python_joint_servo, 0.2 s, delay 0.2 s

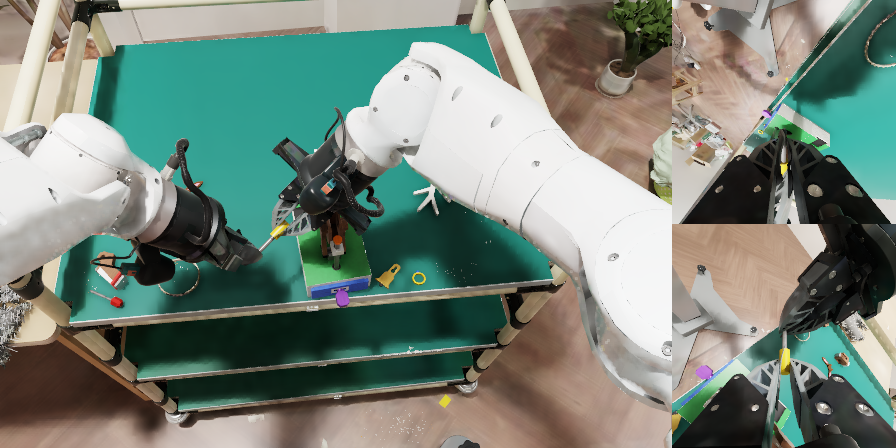R joints -2 -80 -20 -37 38 -39 63, 531 45 145, -12 62 -78, 60 67 44, 12. L joints -24 -65 61 -75 68 -21 38, 507 79 141, 9 -56 -82, 78 55 -30, 5. Camera 179 6 746, 51 -5 -86, -9 -100 1
right.servo_j([-0.036, -1.403, -0.344, -0.653, 0.664, -0.676, 1.100])
right.gripper.move(0.012)
left.servo_j([-0.416, -1.133, 1.064, -1.313, 1.183, -0.371, 0.667])
left.gripper.move(0.005)

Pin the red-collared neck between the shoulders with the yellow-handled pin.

right.servo_j([-0.034, -1.404, -0.344, -0.653, 0.665, -0.674, 1.101])
right.gripper.move(0.000)
left.gripper.move(0.018)
